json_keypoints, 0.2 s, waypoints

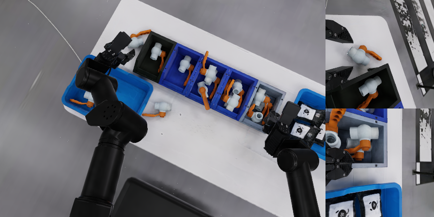R 621 -171 70, 58 1 -82, 2 -100 0, 3. L 605 487 87, 65 -1 -76, -26 -95 -20, 55. Camera 210 125 1410, 17 8 -98, 45 -89 0
{"right": {"points": [551.6, -172.3, 168.1, 620.4, -159.6, 69.9, 620.8, -182.4, 69.9]}, "left": {"points": [527.0, 489.0, 178.0, 595.9, 452.1, 79.6, 614.9, 522.6, 94.8]}}

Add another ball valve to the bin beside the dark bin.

{"right": {"points": [550.6, -172.6, 166.3, 619.1, -161.3, 68.0, 619.5, -181.3, 68.0]}, "left": {"points": [532.2, 489.2, 169.4, 595.9, 452.5, 66.9, 625.3, 520.4, 90.3]}}
